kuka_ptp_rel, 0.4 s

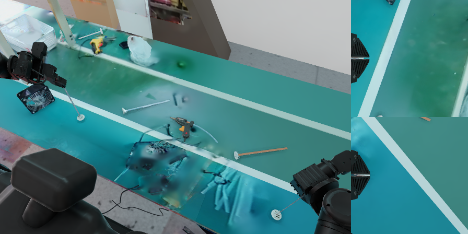R joints -70 -92 54 -83 -156 54 -76, 414 -615 276, 27 -24 -93, -67 -74 -1, 2. L joints 75 96 95 -92 151 61 71, 485 486 278, 40 15 -90, 34 -94 0, 2. Camera 10 -326 1036, 55 25 -80, 42 -91 0

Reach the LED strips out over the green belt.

R: PTP_REL {A1 0.52, A2 -0.40, A3 0.67, A4 -0.71, A5 0.83, A6 -0.87, A7 1.46}
R: GRIP(0.0)
L: PTP_REL {A1 0.56, A2 -0.23, A3 -0.33, A4 -0.48, A5 -1.14, A6 -0.68, A7 -1.22}
L: GRIP(0.0)
